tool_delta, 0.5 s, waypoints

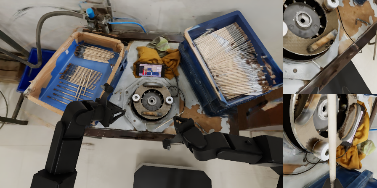R 151 700 105, -32 65 69, -33 -76 57, 3. L -71 639 123, 71 69 16, 63 -51 -59, 20. Base. Camera 886, 1 96 29, 100 -1 0

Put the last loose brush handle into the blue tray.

R504499501500501501497 L498543531478494505501 B500500500
